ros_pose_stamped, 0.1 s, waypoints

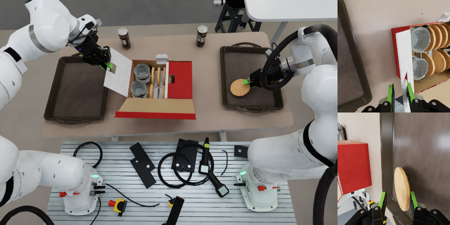R 398 -405 59, 0 77 -64, 0 -64 -77, 47. L 418 238 220, -10 -39 -92, -7 -92 39, 25. Camera -151 -9 959, 42 0 -91, -4 -100 -1
right_pose: {position: {x: 0.3977, y: -0.4050, z: 0.0585}, orientation: {x: -0.906, y: -0.001, z: 0.000, w: 0.422}}
right_gripper: {position: 0.0471}
left_pose: {position: {x: 0.4183, y: 0.2380, z: 0.2203}, orientation: {x: 0.978, y: -0.042, z: -0.040, w: 0.199}}
left_gripper: {position: 0.0254}

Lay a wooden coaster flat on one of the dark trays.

right_pose: {position: {x: 0.3974, y: -0.4249, z: 0.0759}, orientation: {x: -0.907, y: 0.001, z: 0.003, w: 0.420}}
right_gripper: {position: 0.0497}
left_pose: {position: {x: 0.4181, y: 0.2377, z: 0.2205}, orientation: {x: 0.979, y: -0.043, z: -0.041, w: 0.194}}
left_gripper: {position: 0.0253}
